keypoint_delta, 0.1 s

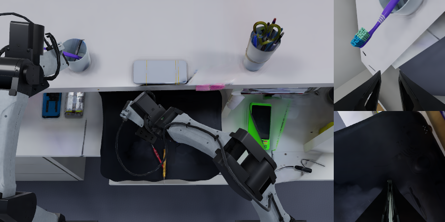R -63 1021 339, -33 90 27, 46 -10 88, 7. L -349 726 377, -44 79 43, 42 60 -68, 39. Camera 1049, 1 93 36, 100 -1 0

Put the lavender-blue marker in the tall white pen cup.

R502502498504501503499502495 L500500500502503497498498503
